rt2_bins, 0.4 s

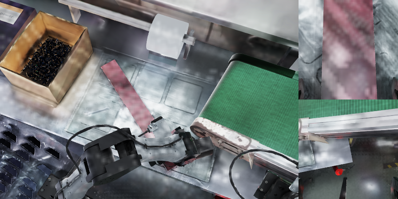R 276 -275 316, 49 0 -87, 0 -100 0, 98. L 306 78 14, 24 48 -84, 89 -46 -1, 98. Camera 15 -51 1154, 33 19 -92, 50 -86 0

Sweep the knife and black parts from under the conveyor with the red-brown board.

0 128 128 128 128 128 128 0 128 128 128 128 128 128 0
